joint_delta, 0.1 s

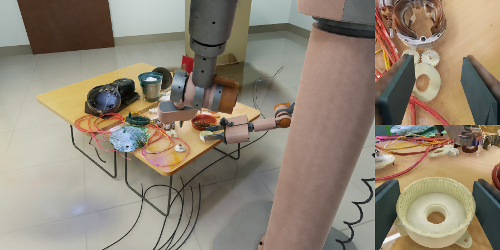R joints 109 -94 -134 -20 7 -37 7, 418 -46 29, 78 56 -27, 58 -81 0, 52. L joints -108 -102 147 -45 10 35 -33, 534 19 52, 45 -30 -84, -55 -84 1, 34. Camera -161 687 653, 58 -62 -53, -73 -69 0

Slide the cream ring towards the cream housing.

R499500500502499501498495 L500502500507504490496501
